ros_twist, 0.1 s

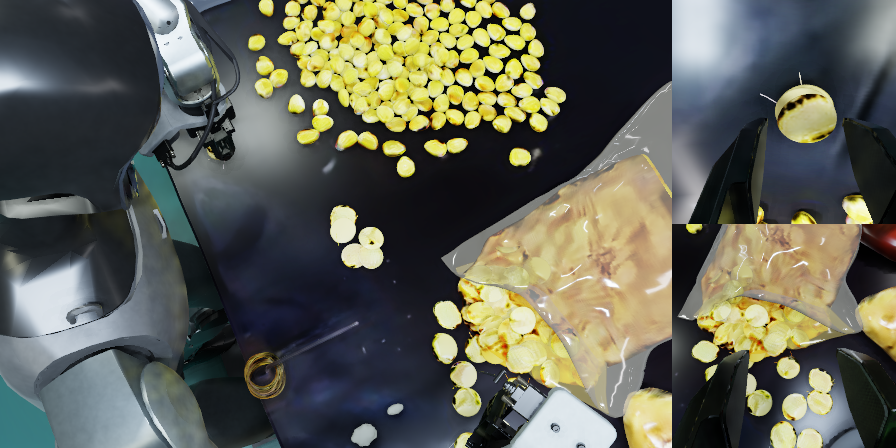R 307 -252 173, 70 34 -63, 46 -88 3, 48. L 121 195 28, 0 0 -100, -12 99 0, 42. Camera 134 -186 704, 12 30 -95, 92 -38 0

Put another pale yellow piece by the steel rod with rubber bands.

right_twist: {linear: {x: -0.076, y: 0.238, z: -0.109}, angular: {x: -0.65, y: 0.35, z: 1.02}}
right_gripper: {position: 0.042}
left_twist: {linear: {x: 0.005, y: 0.002, z: 0.086}, angular: {x: 0.00, y: 0.00, z: 0.00}}
left_gripper: {position: 0.047}
